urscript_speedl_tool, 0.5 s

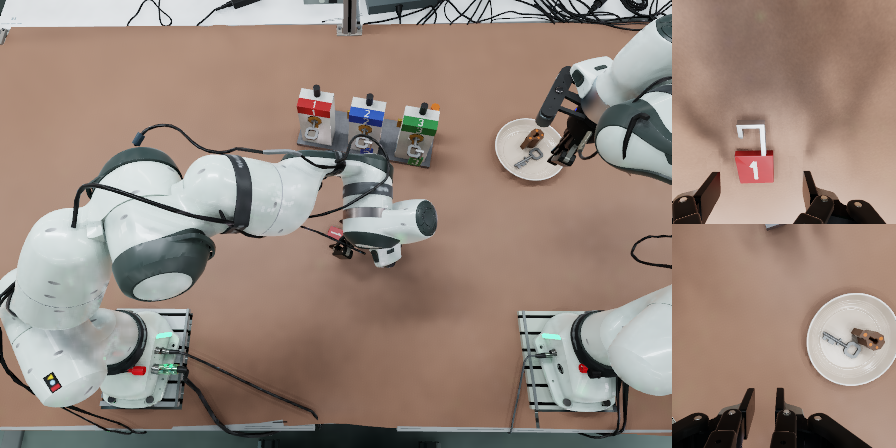R 462 780 414, 1 100 0, 50 -1 86, 22. L -12 1018 311, -48 86 16, -37 -4 -93, 72. Camera 1043, -2 95 32, 100 2 0

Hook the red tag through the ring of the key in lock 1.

speedl(in_tool([0.000, 0.000, 0.000, 0.00, 0.00, 0.00]), a=5) # right
rq_move(191) # right
speedl(in_tool([0.000, 0.000, 0.004, -0.01, 0.00, 0.00]), a=5) # left
rq_move(48) # left
